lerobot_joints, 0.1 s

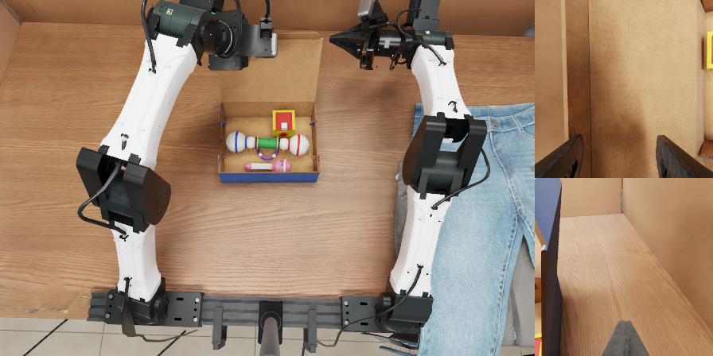R joints -3 143 128 -35 -75 -49, 567 -126 205, 23 95 -20, 97 -24 -2, 0. L joints -15 122 127 -61 13 75, 498 66 259, 47 -37 -80, -87 -1 -50, 42. Camera -8 6 910, 33 1 -94, 3 -100 0
{"right_j1.pos": -2.9, "right_j2.pos": 142.9, "right_j3.pos": 127.5, "right_j4.pos": -35.2, "right_j5.pos": -75.2, "right_j6.pos": -48.6, "right_grip.pos": 0, "left_j1.pos": -15.5, "left_j2.pos": 121.7, "left_j3.pos": 127.1, "left_j4.pos": -61.4, "left_j5.pos": 12.9, "left_j6.pos": 74.9, "left_grip.pos": 46}

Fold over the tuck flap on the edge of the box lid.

{"right_j1.pos": -2.5, "right_j2.pos": 143.7, "right_j3.pos": 129.6, "right_j4.pos": -36.1, "right_j5.pos": -76.1, "right_j6.pos": -48.2, "right_grip.pos": 0, "left_j1.pos": -14.5, "left_j2.pos": 117.5, "left_j3.pos": 124.8, "left_j4.pos": -58.6, "left_j5.pos": 13.6, "left_j6.pos": 76.2, "left_grip.pos": 46}
